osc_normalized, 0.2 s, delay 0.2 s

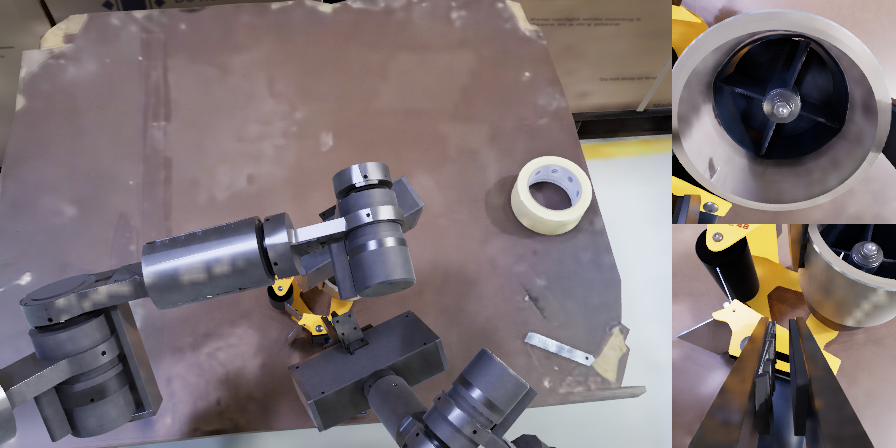R 345 -1 78, 66 34 -66, 46 -89 0, 7. L 428 -18 87, 15 4 -99, 54 -84 5, 85. Camera 2 -13 1038, 45 1 -89, 2 -100 0

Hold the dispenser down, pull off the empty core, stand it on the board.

[0.000, 0.000, 0.000, 0.000, 0.000, 0.000, 0.88, -0.016, -0.003, 0.054, -0.002, 0.005, 0.000, -0.51]
